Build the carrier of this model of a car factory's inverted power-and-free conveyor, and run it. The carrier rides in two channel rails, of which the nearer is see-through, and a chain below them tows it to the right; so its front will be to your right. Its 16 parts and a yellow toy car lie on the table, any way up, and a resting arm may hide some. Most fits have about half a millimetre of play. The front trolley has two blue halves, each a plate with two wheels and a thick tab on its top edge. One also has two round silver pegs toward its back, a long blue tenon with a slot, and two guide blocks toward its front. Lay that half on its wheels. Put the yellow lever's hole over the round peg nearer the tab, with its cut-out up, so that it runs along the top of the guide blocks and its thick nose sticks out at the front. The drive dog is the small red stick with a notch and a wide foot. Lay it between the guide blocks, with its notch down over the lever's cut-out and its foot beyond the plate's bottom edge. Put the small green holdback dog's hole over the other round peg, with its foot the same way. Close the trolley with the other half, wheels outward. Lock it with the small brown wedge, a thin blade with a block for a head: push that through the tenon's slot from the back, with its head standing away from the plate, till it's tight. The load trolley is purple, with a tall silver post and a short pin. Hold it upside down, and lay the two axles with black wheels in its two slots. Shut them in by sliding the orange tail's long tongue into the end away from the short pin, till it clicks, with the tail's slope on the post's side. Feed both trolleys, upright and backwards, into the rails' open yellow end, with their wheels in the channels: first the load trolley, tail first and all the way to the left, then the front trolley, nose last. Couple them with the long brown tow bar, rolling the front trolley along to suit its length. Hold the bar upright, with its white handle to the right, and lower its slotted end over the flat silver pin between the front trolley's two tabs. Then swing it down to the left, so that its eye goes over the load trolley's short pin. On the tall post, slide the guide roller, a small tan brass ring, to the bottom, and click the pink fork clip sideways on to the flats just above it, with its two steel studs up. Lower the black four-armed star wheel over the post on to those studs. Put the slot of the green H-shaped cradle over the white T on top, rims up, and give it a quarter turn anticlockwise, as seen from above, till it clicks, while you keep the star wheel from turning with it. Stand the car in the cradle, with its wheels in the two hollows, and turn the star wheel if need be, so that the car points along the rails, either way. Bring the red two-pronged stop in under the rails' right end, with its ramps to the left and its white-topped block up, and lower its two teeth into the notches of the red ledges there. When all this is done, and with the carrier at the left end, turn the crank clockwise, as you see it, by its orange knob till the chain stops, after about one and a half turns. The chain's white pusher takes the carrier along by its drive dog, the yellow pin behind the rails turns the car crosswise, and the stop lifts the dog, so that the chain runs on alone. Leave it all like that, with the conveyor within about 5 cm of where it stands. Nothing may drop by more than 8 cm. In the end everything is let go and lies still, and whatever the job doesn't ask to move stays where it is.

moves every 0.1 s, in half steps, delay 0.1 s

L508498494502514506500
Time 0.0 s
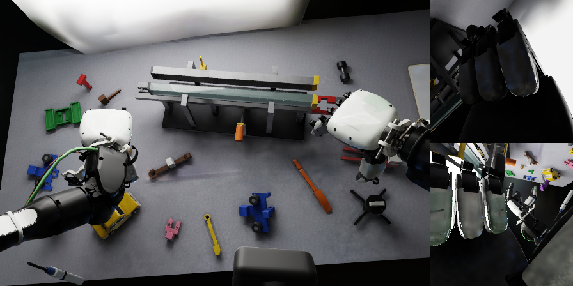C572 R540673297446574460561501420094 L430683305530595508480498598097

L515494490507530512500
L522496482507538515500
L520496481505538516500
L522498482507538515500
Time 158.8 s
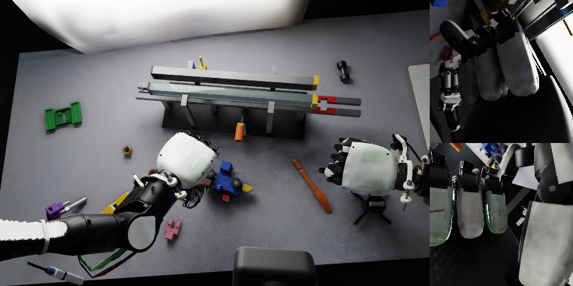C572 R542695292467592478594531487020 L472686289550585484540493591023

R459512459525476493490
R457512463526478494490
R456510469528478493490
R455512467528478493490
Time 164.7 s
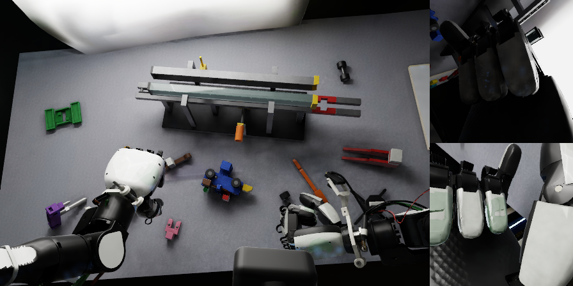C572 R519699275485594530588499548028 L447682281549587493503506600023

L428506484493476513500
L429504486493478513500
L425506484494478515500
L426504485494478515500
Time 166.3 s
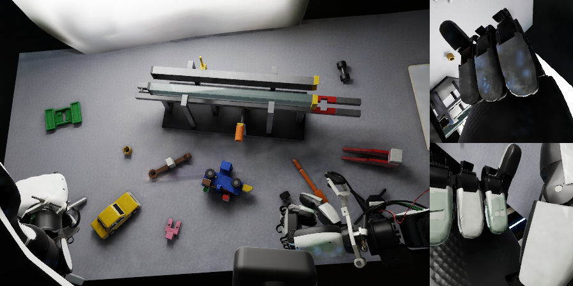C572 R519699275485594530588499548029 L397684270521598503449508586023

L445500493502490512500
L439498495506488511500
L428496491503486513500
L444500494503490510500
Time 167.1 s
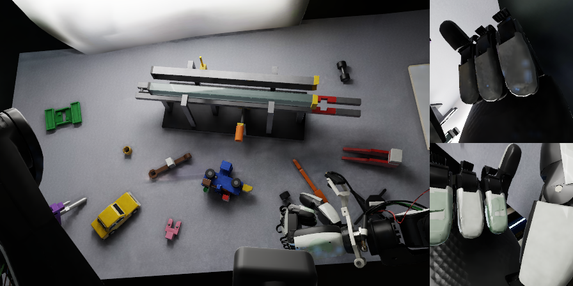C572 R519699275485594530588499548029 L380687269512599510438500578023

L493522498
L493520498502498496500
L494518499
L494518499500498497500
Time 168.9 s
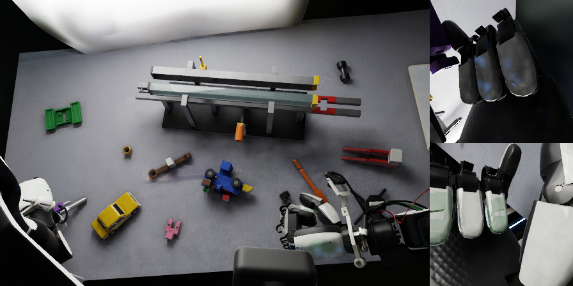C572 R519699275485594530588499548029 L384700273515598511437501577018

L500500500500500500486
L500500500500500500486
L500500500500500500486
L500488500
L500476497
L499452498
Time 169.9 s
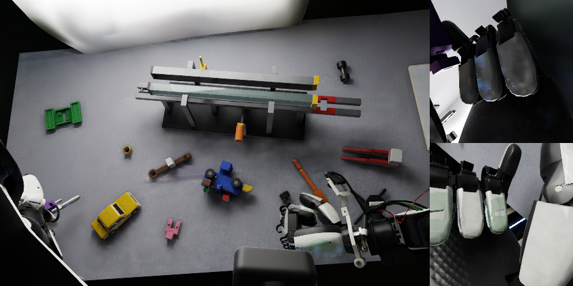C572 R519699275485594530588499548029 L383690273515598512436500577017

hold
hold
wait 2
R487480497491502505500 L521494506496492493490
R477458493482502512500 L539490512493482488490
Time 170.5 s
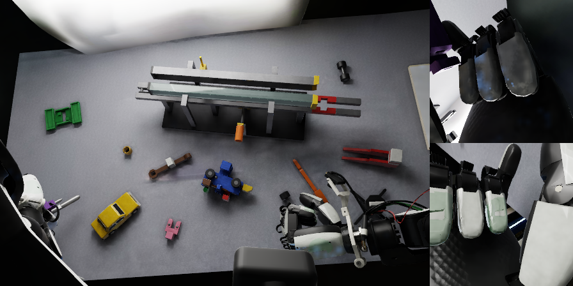C572 R519699275485595527588501547029 L384691272516598510435503576017

R463436496478500520500 L556484524492480478490
R459428500475500523500 L561480530493480472490
R471446506486500514500 L539482522495488481490
R470446514486498514496 L542484523497490474490
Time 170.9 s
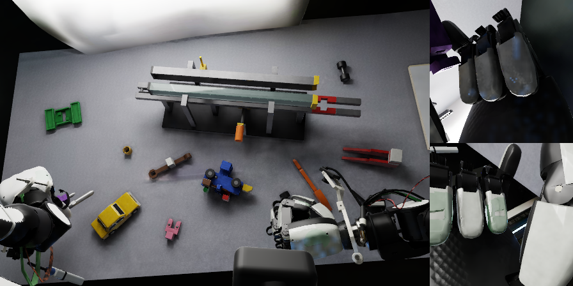C572 R512687274473596511587520545029 L395688275529596505428518567017

R466442515477496519500 L549486519490492469490
R471452518488498517500 L536488519495496478490
R470454520489494514500 L536488525500498474490
R460452514477488516500 L541486518494502471490
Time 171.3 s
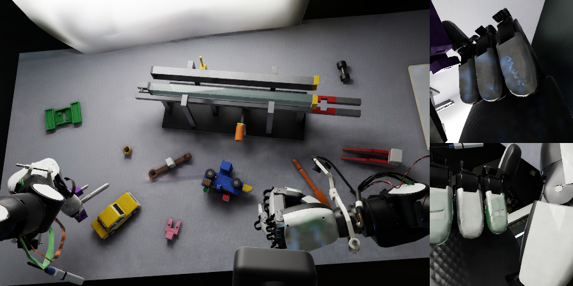C572 R507680274465594494584534543029 L403687278544590501431533564017

R463454518487492516500 L534488516495502475490
R458452524487488516500 L535488521497504474490
R455452524479482515500 L541488518494510471490
R463460527489488514500 L534490519499506477490
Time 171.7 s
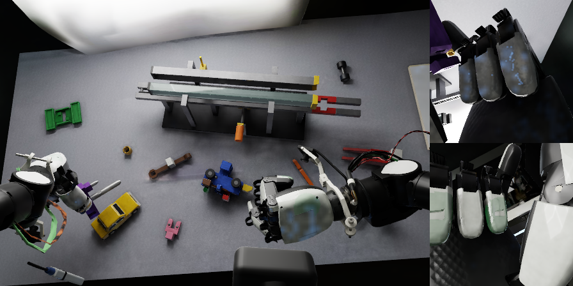C572 R500672276458588476576548543029 L411685280560580494442549565017

R458460534489484512500 L534492516499510477490
R452462534479476506500 L541492516497516471490
R457464535491484508500 L533494512499512477490
R452464542491484505500 L530494512501514479490
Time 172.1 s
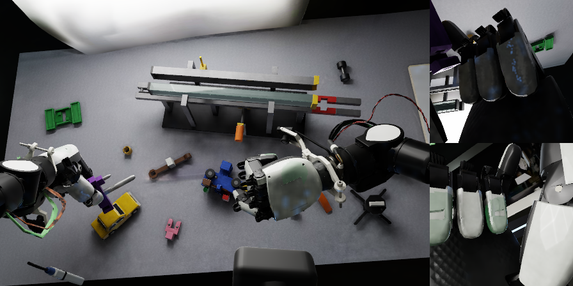C572 R493665283457582463569557545029 L417683283571569488455557569017

R449468539482476500500 L540494511501518473490
R456472541491484502500 L532496510501512479490
R451474548490484498500 L533496512504512476490
R449476544480478488500 L540494514507518474490
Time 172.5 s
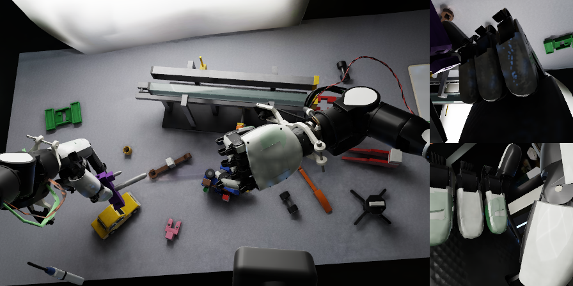C572 R487661287466577446565561546029 L423682284577560479472562573017

R454482545489486493500 L533494512505510478490
R448480550491490492500 L534494511507510477490
R451486550482486481500 L540494511510520474490
R458492547489494486500 L534494511506512479490
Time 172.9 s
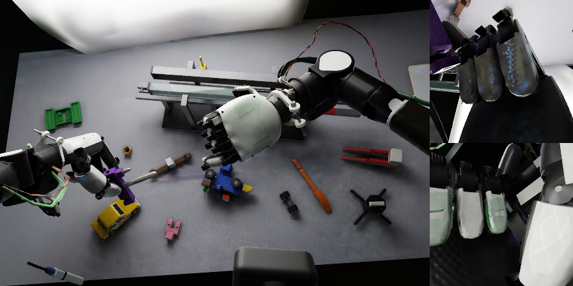C572 R480659298481573434568558544029 L431680287584547473492561579017

R465488523 L533496509509512480490
R484496500 L540494514517518476490
R496500498 L551490515520518468490
L553490514522516470490
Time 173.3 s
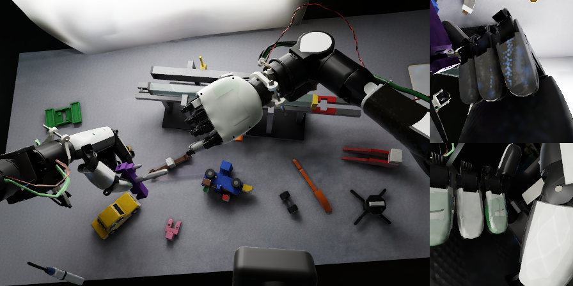C572 R477657299481572433567559545029 L438678289587537468510550586017

L551492512523514471490
L551490512526512471490
L552492510527508470490
L553492508527506470490
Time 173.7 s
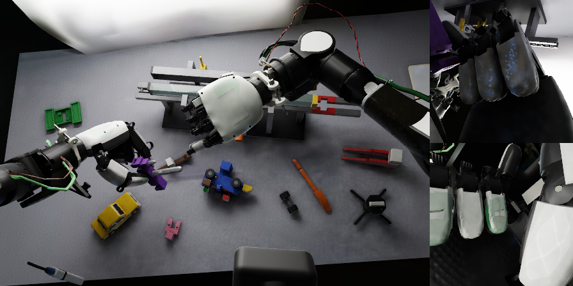C572 R477657299481572434568559545029 L446677292589530467524532592017

L553492508527502470490
L553490508528500472490
L533496502516498482490
L530496502513496484490
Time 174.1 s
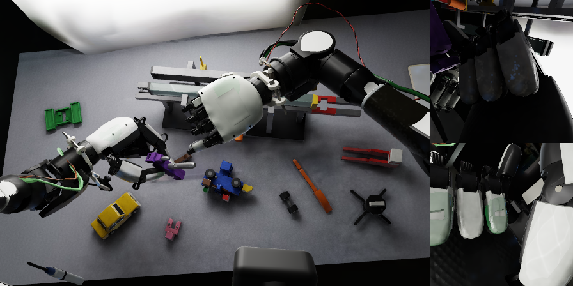C572 R477657299481572434568559545029 L454675294593521470528511595017

L528496506517494483490
L532492505518494480490
L522498498508496488490
L517498499505496491490
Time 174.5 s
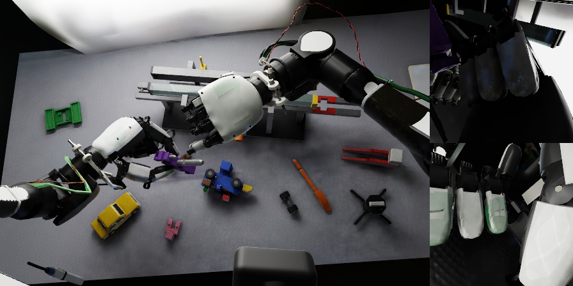C572 R477657299481572434568559545029 L458674296596516475525499597017

L515496503508494491490
L518496503510494490490
L518496500508494491490
L517496502508494491490
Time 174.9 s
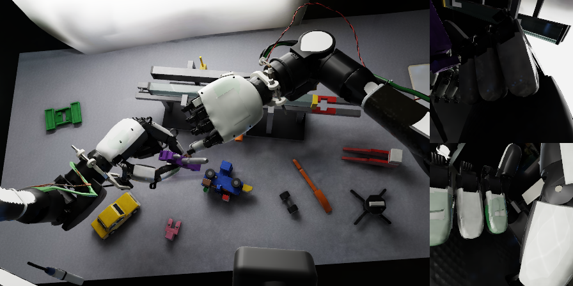C572 R477657299481572434568559545029 L461674296597514480521492597017

L517496502507494489490
L514496501505496491490
L510498500503498495490
L506498501
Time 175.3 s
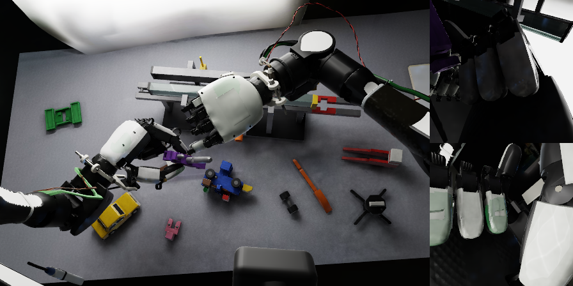C572 R477657299481572434568559545029 L463674297598511483518488598017

L503498500
L503498500
hold
hold
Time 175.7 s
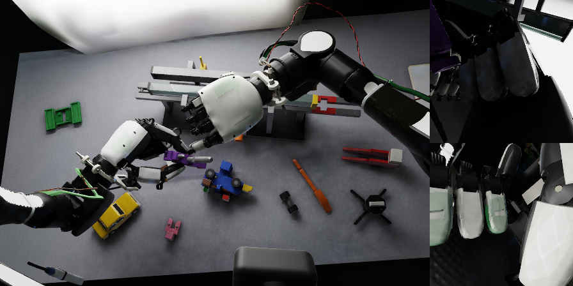C572 R477657299481572434568559545029 L463674297598510483518488598017

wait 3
R491516489
R483530483
R482536478500498497500
R482530478
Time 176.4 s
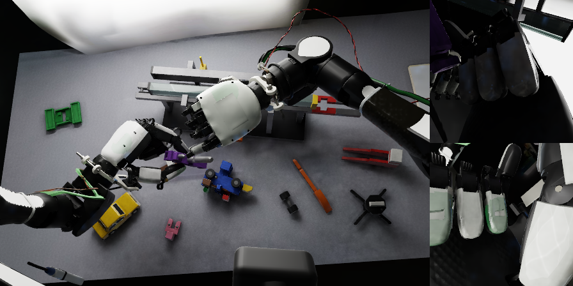C572 R475661298482573434568558545029 L463673297598510483518487598017

R485520484
R487516487
R488514489
R490512490
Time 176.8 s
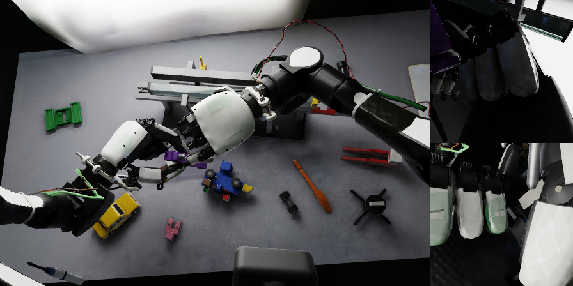C572 R473665296483573434568557545029 L463673297598510483518487598017

R490512490
R492508494
R492508494
R492508494
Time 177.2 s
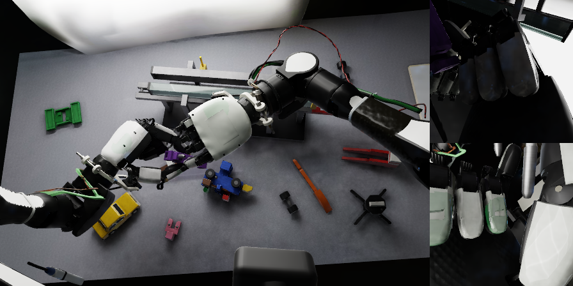C572 R472667295483573434568557545029 L463673297598510483518487598017

R492508494
R495504494498500501472
R497500497498500501472
R497498497498500501484
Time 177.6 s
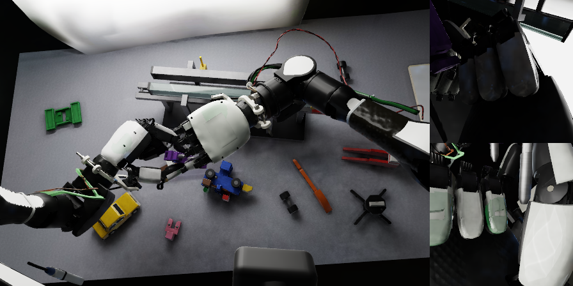C572 R472668294483573434568557545011 L463673297598510483518487598017

R497498500498500501492
R497500500500500500492
R499498498500500500492
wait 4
L500500500500500500516
L500500500500500500516
L500500500500500500513
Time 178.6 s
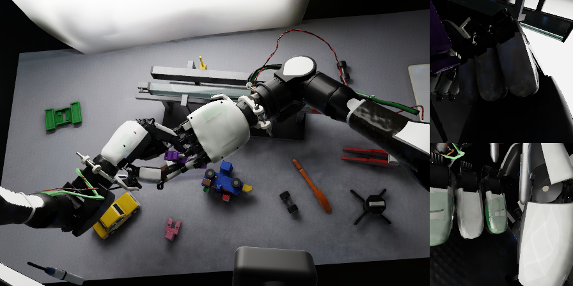C572 R471668294483573433568558545011 L463673297598510483518487598020

L500500500500500500508
L500500500500500500506
L500500500500500500505
hold
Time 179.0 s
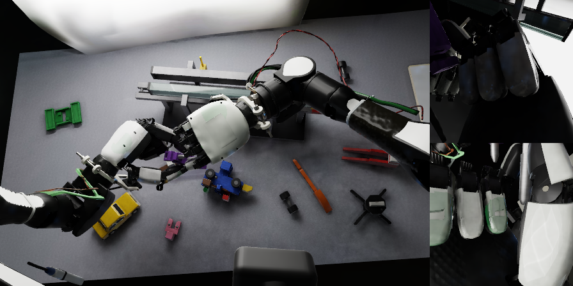C572 R471668294483573433568558545011 L463673297598510483518487598024

hold
L486506501
L473514504498502501500
L464520506
L466518509
L472514507
